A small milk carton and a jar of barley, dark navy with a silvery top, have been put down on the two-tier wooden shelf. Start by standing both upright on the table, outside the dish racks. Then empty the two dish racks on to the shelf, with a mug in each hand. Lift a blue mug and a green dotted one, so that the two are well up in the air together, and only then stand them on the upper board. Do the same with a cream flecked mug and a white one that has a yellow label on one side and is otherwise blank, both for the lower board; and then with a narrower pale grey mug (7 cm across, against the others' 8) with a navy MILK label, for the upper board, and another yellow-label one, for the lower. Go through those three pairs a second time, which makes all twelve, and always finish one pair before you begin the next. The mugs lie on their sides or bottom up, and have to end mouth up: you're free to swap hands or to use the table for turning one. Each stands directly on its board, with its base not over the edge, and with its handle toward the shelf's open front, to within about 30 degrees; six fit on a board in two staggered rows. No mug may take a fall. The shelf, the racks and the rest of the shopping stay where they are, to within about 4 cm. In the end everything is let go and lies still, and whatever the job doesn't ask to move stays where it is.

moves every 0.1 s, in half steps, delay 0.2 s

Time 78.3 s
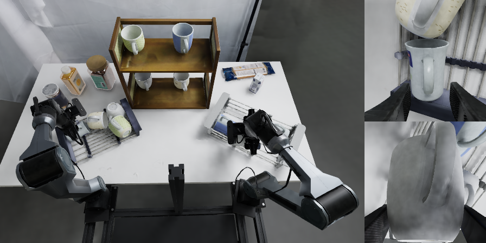C561 R564685340519593530501469595074 L382694349488596525557527422040

R417474487506512536490
R411472485504512538490
R413470485504512538490
R411470483502512538490
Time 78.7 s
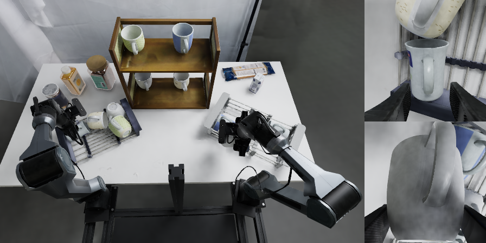C561 R552684337506595529512470595074 L382694349488596525557527422040

R405468480500512538490
R405468482500512538490
R405468482500510538490
R413468485500508536490
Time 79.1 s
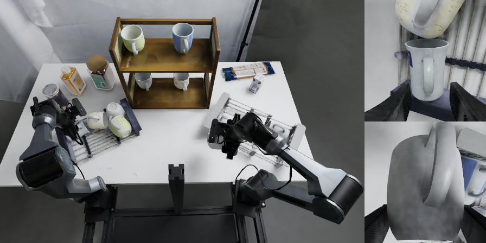C561 R540682332493596527523475594074 L382694349488596525557527422040

R421468485500508534490
R430468490500506530490
R442470493500504526490
R450470497501502522490
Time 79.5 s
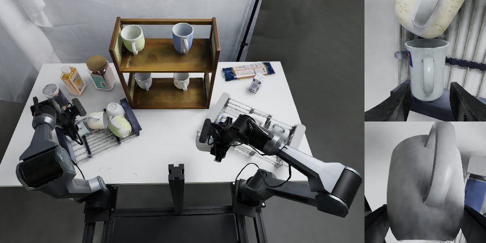C561 R529681329482595525531482593074 L382694349488596525557527422040

R456470497503502520490
R458470500503502520490
R460472500503502518490
R462472500503502518490
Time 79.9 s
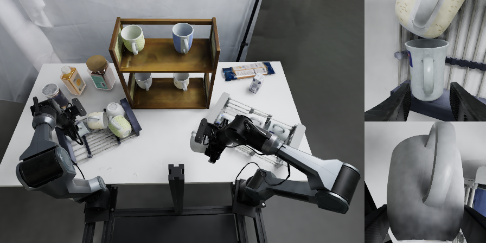C561 R524680327477595523534486593074 L382694349488596525557527422040

R462472500505502518490
R462470500505502518490
R468470502505500518490
R474472504505500514490
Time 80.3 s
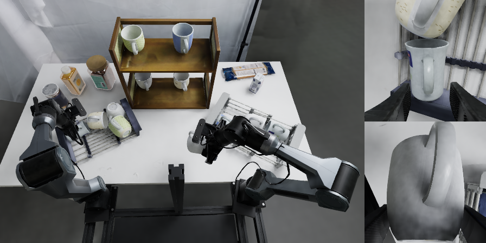C561 R522680326474594522536488593074 L382694349488596525557527422040

R478474505505498514490
R480474505505498512490
R480474505505498512490
R480474507505500512490
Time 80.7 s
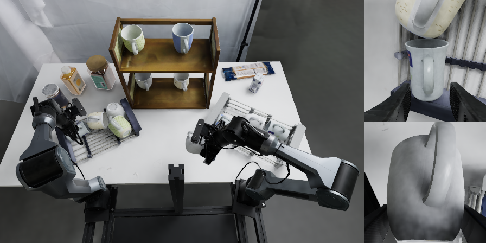C561 R520680326473594522537489592074 L382694349488596525557527422040

R484476505505500510490
R490484503504500508490
R494490500
R498494500
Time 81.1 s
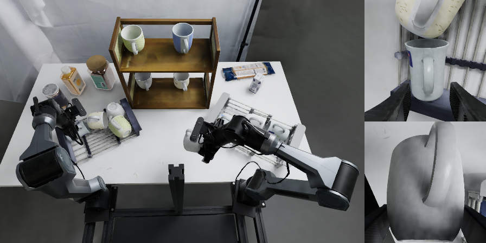C561 R518678326470592523537489592074 L382694349488596525557527422040

R500496500
hold
hold
hold
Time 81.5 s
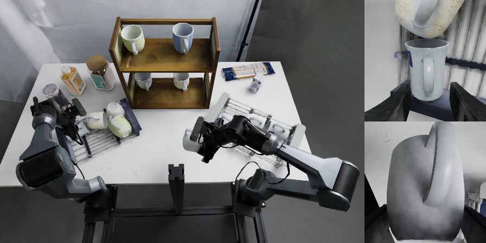C561 R518677326468592524537489592074 L382694349488596525557527422040

hold
L498518504504500500500
L493536510508502500500
L491548514508502502500
L495552516508502500500
L497542514506500500500
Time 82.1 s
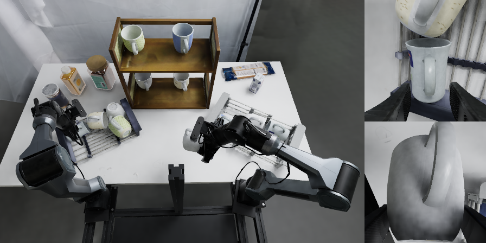C561 R518677326468592524537489592074 L381697349488596526556529423040

L497534512
L500522508
L502512504
L504508500502498498460
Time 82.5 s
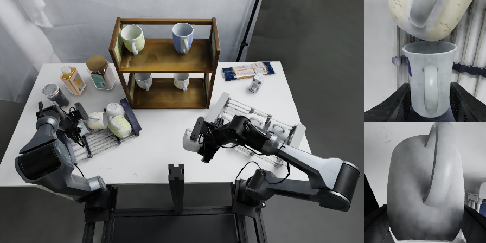C561 R518677326468592524537489592074 L380703351487595528555531422040

L506506500502498498460
L506506500502498498475
L504506500502498498488
L504504498502498498488
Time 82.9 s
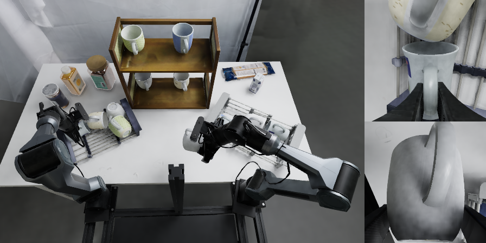C561 R518677326468592524537489592074 L379704351487595529555531423012

L504504498500500498488
L508486494
L511468491502504498490
L511438485504504498490
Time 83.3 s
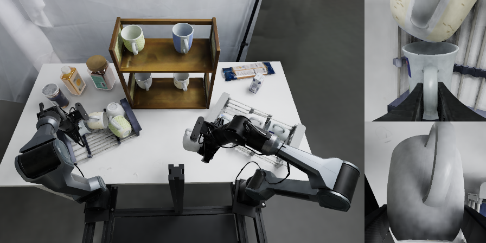C561 R518677326468592524537489592074 L379704352487595530555532423012

L509408486508504500490
L496376506516502505490
L484354525522500507490
L489352553528500508490
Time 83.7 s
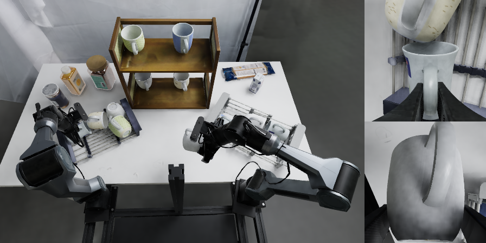C561 R518677326468592524537489592074 L382698348491595529556529422012

L500360572528502508490
L513374589528502504490
L524386600528502502490
L527408590524500499490
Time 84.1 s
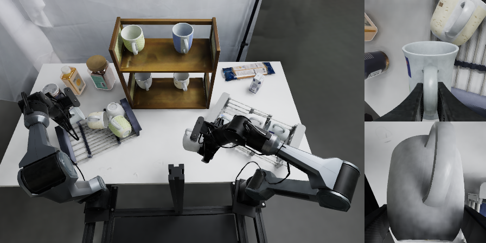C561 R518677326468592524537489592074 L381679356488591540555539426012

L524424576520500499490
L513444547514500501490
L505460524510500503490
L501468512508500504490
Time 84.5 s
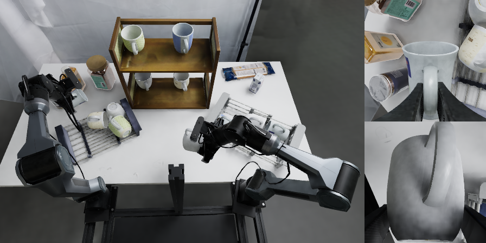C561 R518677326468592524537489592074 L385668370490587548556545430012

L500468508508500504490
L498468508510500505490
L496468508508500504490
L496472506508500504490
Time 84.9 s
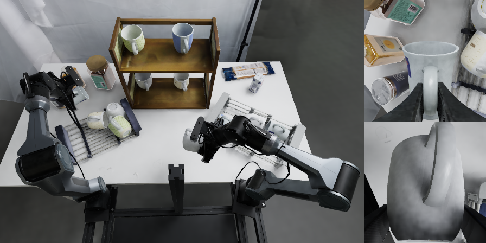C561 R518677326468592524537489592074 L386668371491587549556545430012

L498478504506500504490
L500488500
L500492500
L498494500
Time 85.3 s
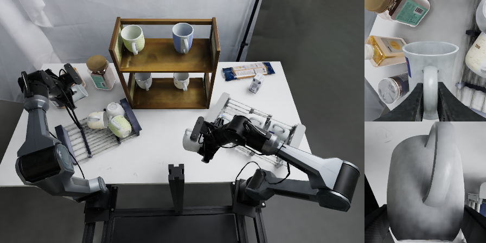C561 R518677326468592524537489592074 L386665372490586551556547432012

hold
hold
hold
hold
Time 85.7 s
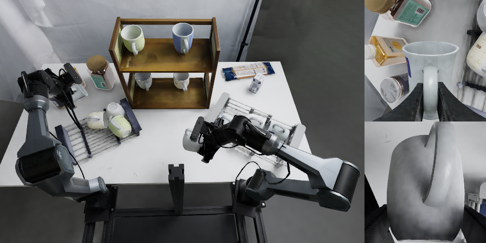C561 R518677326468592524537489592074 L386664372489585551555548432012

R498514508502504506490
R495530514501508512490
R493554524501514522490
R492572532502520530490
R493552524503516524490
R490552525504518526490
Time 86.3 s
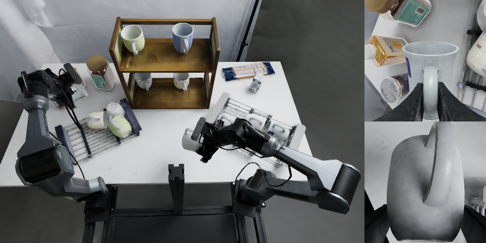C561 R517683329462589526543492590074 L385664372489585551555548432012

R488558527504522528490
R488570529506528530490
R490572527508534529490
R493564522509538525490
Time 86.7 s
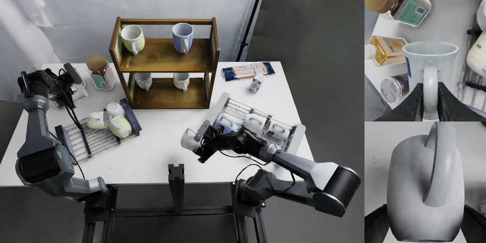C561 R515692332452581532553498584074 L385664372489585551555548432012

R493554516511540523490
R493540510511542517490
R502534508513546511490
R514528505514550503490
